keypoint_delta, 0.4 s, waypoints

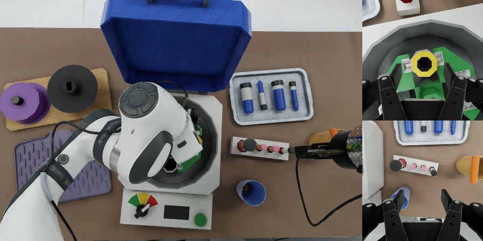R 335 572 15, -2 100 0, 100 2 6, 67. L 50 692 51, 33 94 -13, -27 -3 -96, 65. Camera 851, 2 99 16, 100 -2 0

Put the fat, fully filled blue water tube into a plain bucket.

R502517566511502486502498487 L455448486502500501469509506
